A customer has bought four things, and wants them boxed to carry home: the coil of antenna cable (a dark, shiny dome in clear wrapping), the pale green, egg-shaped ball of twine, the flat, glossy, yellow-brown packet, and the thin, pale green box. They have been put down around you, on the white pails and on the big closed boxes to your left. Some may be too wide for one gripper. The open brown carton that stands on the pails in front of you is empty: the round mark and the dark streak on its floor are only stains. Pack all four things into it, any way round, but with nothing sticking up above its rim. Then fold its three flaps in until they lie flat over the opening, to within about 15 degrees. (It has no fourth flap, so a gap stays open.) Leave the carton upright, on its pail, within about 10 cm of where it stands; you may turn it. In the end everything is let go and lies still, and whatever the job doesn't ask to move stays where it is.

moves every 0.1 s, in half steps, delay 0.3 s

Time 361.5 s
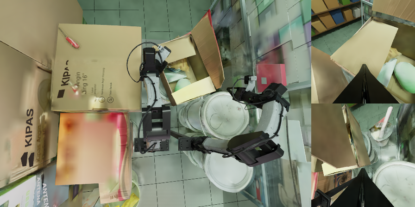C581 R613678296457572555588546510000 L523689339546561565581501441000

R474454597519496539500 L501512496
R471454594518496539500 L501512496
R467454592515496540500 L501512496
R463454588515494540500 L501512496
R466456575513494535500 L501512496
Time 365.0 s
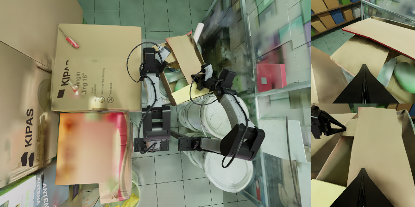C581 R565690314441559555579525557000 L523689339546561565581501441000

R498494499505496498500 L501512496
R500492500 L501512496
R500492500 L501514496
R500492500 L501512496
R500492500 L501512496
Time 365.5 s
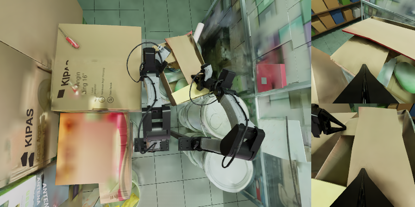C581 R565690314441560555578524558000 L523689339546561565581501441000

R500492500 L501512496
R500492500 L501512496
R498492499 L501512496
R498492499 L501512496
R498496499 L501512496
L501512496
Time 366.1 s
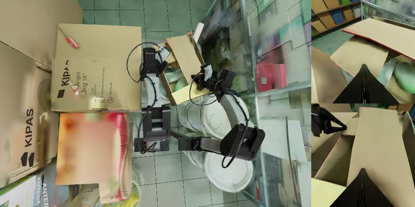C581 R565690314441559555578523558000 L523689339546561565581501441000

L501512496
L501512496
R506474496499500502540 L497488490496500499540
R510450491499500502540 L494462487496500499540
R525422479502500501540 L467434479499496502540
R546398481510500497540 L438408479505490504540
R565392469514500497530 L415386470513490505529
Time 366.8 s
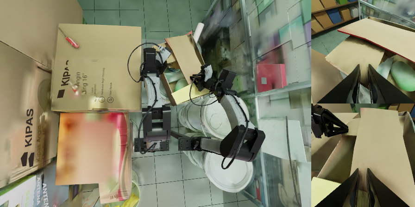C581 R564689311440561552577526558039 L526689336551562560578496438040

R570396460515498495511 L395366471521488506510
R549428478515496493500 L421370494531494508500
R550428476518492492500 L431358491536500507500
R556424459512492496500 L427356477532500506500
R550436474515494495500 L434364492534500506500
